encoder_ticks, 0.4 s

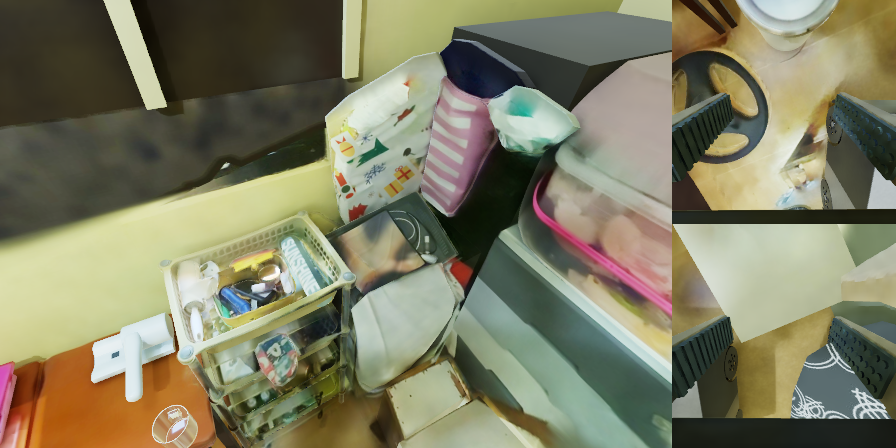R joints 118 -87 69 83 -9 -60 -154, 363 -448 -188, 22 -3 -98, -1 -100 3, 76. L joints -82 -91 108 -99 24 42 -28, 283 431 -243, 22 0 -98, 1 -100 0, 76. Base. Head 0 42. Camera 378 -2 665, 74 -2 -67, -2 -100 1
3386,1058,2832,2997,1942,1368,291,76,1110,1018,3279,926,2324,2531,1731,76,0,0,2048,2048,2531

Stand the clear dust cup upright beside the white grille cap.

3386,1058,2832,2997,1942,1368,291,76,1110,1018,3280,926,2324,2531,1731,76,20,2,2036,2048,2531
